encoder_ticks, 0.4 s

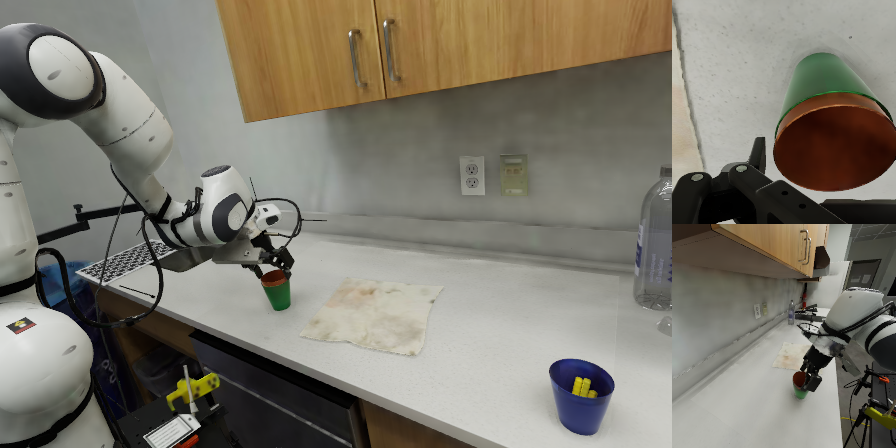R joints 24 7 8 -141 -7 168 6, 472 307 91, 27 17 -95, -54 84 0, 88. Camera 141 -564 514, 51 80 -32, 80 -58 -17
2322,2133,2140,441,1972,3959,2114,88

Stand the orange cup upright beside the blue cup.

2321,2132,2140,435,1973,3976,2113,88
